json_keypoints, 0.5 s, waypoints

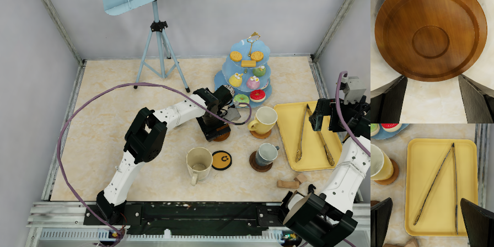R 270 -413 232, 81 8 -58, 9 -100 0, 89. L 323 -40 16, 7 -21 -98, -93 -36 1, 68. Camera -160 12 950, 49 4 -87, 1 -100 -4
{"right": {"points": [173.0, -421.9, 302.1, 265.3, -358.6, 232.6, 275.1, -466.8, 232.1]}, "left": {"points": [314.3, -14.6, 132.7, 281.9, -55.6, 16.0, 364.1, -23.7, 15.3]}}

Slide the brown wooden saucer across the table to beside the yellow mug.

{"right": {"points": [173.0, -421.9, 302.1, 265.2, -358.1, 232.5, 275.2, -467.3, 232.0]}, "left": {"points": [325.0, -39.4, 135.6, 292.9, -81.2, 19.2, 375.3, -51.6, 18.7]}}
